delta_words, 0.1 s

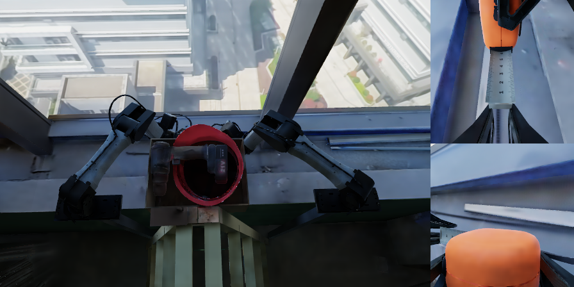R 17 1199 522, -54 78 32, 83 56 3, 75. L -95 1221 528, 80 60 -2, 1 -4 -100, 17. Camera 1351, 1 92 40, 100 -1 0

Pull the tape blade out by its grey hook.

R right 29 down 1 near 7 tipaway 1 cw 3 tipright 2 close 5 L left 10 up 10 near 2 tipaway 2 tipright 1 close 15
